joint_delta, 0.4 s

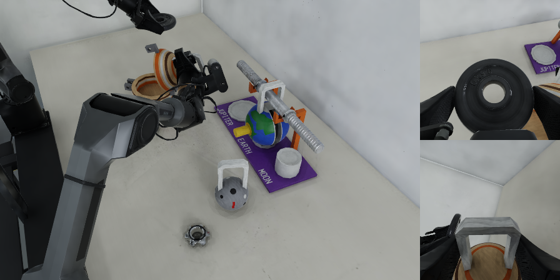R joints 40 136 -90 -35 -43 99, 432 178 154, 44 89 -9, 23 -21 -95, 62. L joints 20 87 -59 -50 35 70, 405 349 214, 71 -20 -68, -26 -97 1, 94. Camera 126 -558 669, 31 64 -71, 89 -45 -1

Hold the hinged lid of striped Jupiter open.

R500500500501501500459 L423375625756355122459
